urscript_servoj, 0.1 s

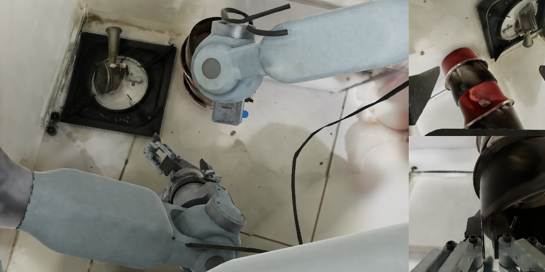R joints 13 69 -86 93 -38 -21 -70, 496 -98 218, 43 -22 -88, 36 93 -5, 8. L joints 3 -69 98 -108 88 -10 83, 352 51 171, 64 3 -77, 52 72 47, 100. Camera 105 53 1209, 24 -5 -97, -20 -98 0
servoj([0.2315, 1.1960, -1.5055, 1.6177, -0.6708, -0.3695, -1.2152]) # right
rq_move(235) # right
servoj([0.0518, -1.2080, 1.7132, -1.8873, 1.5275, -0.1686, 1.4430]) # left
rq_move(4) # left

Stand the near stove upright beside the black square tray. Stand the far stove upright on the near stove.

servoj([0.2274, 1.1977, -1.5065, 1.6141, -0.6726, -0.3721, -1.2134]) # right
rq_move(255) # right
rq_move(3) # left
